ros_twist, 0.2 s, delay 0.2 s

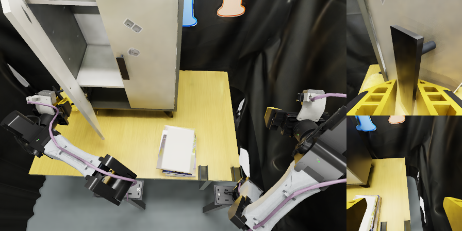R 189 -306 623, 85 -2 -53, -2 -100 1, 94. L 256 452 502, 97 -6 -22, -6 -100 1, 22. Camera -130 30 1160, 47 1 -88, 6 -100 2

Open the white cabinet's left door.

right_twist: {linear: {x: 0.000, y: 0.000, z: 0.000}, angular: {x: 0.00, y: 0.00, z: 0.00}}
right_gripper: {position: 0.094}
left_twist: {linear: {x: -0.014, y: 0.137, z: -0.001}, angular: {x: -0.03, y: 0.00, z: -0.02}}
left_gripper: {position: 0.018}
